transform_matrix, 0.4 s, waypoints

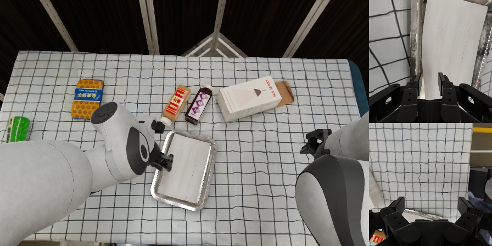R 334 -298 309, 0 -1 -100, -100 -1 0, 85. L 391 49 55, -18 -35 -92, -14 -92 38, 27. Camera 225 -17 872, 36 0 -93, 2 -100 1
right matrix: 0.009 -1.000 -0.002 0.334 -1.000 -0.009 -0.013 -0.298 0.013 0.002 -1.000 0.309; gripper: 0.085
left matrix: 0.974 -0.138 -0.177 0.391 -0.194 -0.916 -0.351 0.049 -0.113 0.376 -0.920 0.055; gripper: 0.027

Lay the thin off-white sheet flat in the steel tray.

right matrix: 0.009 -1.000 -0.002 0.335 -1.000 -0.009 -0.013 -0.298 0.013 0.002 -1.000 0.309
left matrix: 0.974 -0.140 -0.177 0.393 -0.195 -0.916 -0.350 0.059 -0.114 0.376 -0.920 0.087; gripper: 0.039
